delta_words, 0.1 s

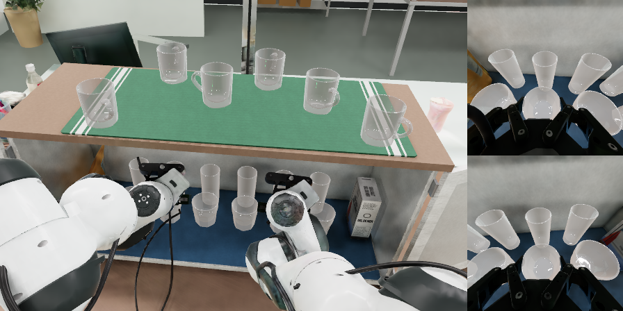R 164 805 786, 12 70 70, 99 0 -16, 79. L -177 802 823, 2 69 72, 100 -1 -2, 80. Camera 903, 1 61 79, 100 -2 0

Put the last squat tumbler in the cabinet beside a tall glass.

R right 0 close 36 L close 35
